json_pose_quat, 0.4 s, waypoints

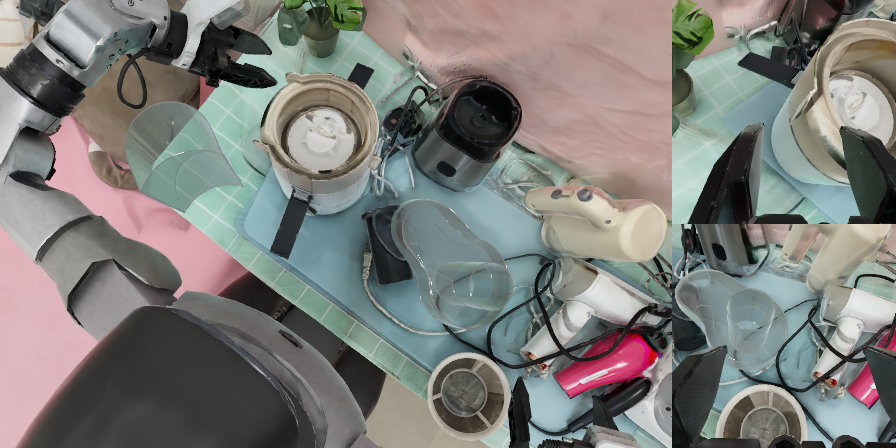R 172 -272 221, 74 33 -58, 38 -92 -3, 80. L 294 223 219, 48 -60 -64, -65 -73 20, 42. Camera 100 -26 765, 15 11 -98, 59 -81 0
{"right": {"position": [0.172, -0.272, 0.221], "rotation": [0.102, -0.874, -0.166, -0.445], "gripper": 0.080}, "left": {"position": [0.294, 0.223, 0.219], "rotation": [0.231, 0.860, -0.284, 0.355], "gripper": 0.042}}

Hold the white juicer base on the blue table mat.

{"left": {"position": [0.313, 0.175, 0.232], "rotation": [0.107, 0.895, -0.351, 0.254], "gripper": 0.044}}
